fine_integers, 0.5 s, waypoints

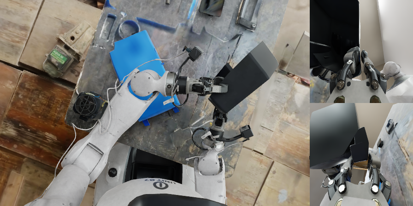R 375 -210 163, 97 -10 22, 20 -21 -96, 43. L 395 -168 319, 3 -98 22, -29 20 94, 4. Camera 280 36 1195, 5 0 -100, 11 -99 1
37516,-20992,16254,-11300,10356,-15382,4334,39494,-16811,31882,13421,-1747,2618,381

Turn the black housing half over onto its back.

37319,-21033,16223,-11287,10334,-15389,5409,39431,-16945,31893,13426,-1712,2577,0
